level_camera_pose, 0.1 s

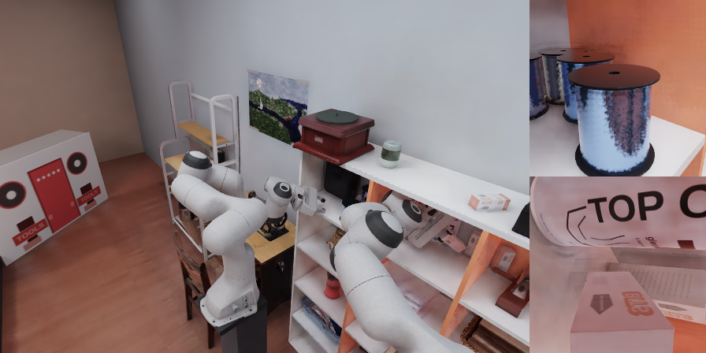R 714 757 929, 82 51 -25, 51 -86 -5, 36. L 274 770 1170, 93 33 -16, -17 0 -99, 77. Camera 842, 0 47 88, 100 0 0
R678689482582551475551414495036 L568692542593533484483500401077

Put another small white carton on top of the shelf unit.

R678689482584549475549413496032 L568692542593533484483500401078
